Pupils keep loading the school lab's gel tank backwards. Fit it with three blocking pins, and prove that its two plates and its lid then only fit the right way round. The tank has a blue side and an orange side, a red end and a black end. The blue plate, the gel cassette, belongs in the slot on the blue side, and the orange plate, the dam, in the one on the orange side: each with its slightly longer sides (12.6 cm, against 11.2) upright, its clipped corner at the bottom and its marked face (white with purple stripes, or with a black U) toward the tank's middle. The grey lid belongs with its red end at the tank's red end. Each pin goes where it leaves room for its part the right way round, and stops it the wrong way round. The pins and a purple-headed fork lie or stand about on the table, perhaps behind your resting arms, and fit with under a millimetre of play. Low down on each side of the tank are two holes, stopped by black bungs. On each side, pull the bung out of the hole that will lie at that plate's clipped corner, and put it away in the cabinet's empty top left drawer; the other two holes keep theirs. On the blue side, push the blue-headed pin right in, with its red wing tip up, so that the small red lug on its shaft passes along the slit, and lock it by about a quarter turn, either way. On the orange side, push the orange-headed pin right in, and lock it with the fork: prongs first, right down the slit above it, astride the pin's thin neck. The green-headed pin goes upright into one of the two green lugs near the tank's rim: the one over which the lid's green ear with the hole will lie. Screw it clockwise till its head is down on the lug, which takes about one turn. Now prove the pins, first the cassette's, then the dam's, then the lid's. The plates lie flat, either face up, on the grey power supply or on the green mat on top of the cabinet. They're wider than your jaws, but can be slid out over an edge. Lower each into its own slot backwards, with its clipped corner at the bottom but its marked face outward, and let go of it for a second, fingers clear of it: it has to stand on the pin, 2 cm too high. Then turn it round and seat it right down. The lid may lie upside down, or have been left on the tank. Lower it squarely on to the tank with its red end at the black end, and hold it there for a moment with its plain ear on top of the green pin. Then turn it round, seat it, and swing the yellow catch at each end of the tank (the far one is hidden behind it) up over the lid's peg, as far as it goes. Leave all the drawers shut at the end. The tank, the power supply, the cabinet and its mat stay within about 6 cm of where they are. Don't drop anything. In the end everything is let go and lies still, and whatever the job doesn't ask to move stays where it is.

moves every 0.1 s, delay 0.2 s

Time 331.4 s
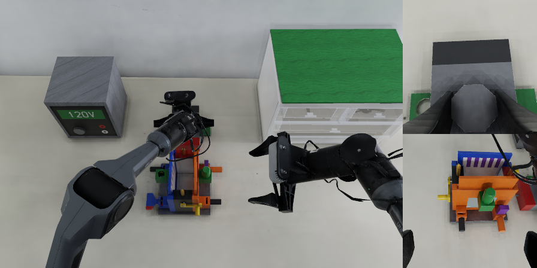C560 R526663318427568513510492599099 L488709380499580560600499503036

R497509507487512511500 L499464498
R497510507486513511500 L502451498502500500490
R498509507489511509500 L505448501504500498490
R499509507490511508500 L506444498506500497490
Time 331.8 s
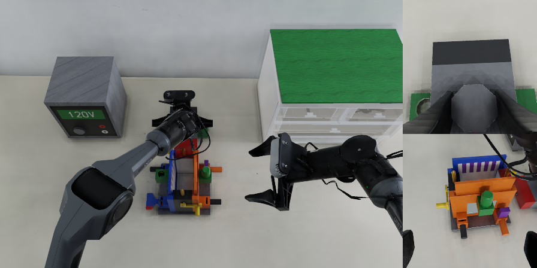C560 R525664319423562513518502598099 L486706378496582557600503503036

R499510507490511508500 L507444494506501497490
R500511507489511508500 L506442490505501497490
R500509505492508505500 L506456492504501498490
R500509505492508505500 L505459487503500498490
